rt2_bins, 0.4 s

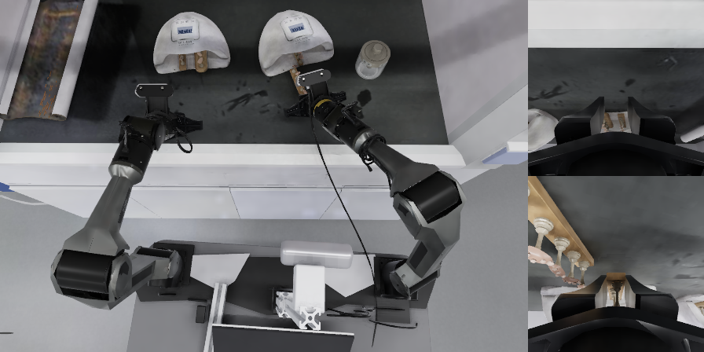R 455 -47 37, 68 26 -69, -36 93 1, 18. L 334 285 95, 53 2 -85, -4 100 0, 29. Camera -44 40 852, 31 2 -95, 5 -100 0

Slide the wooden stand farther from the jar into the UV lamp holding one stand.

0 157 140 133 128 124 129 245 128 128 128 128 128 128 170
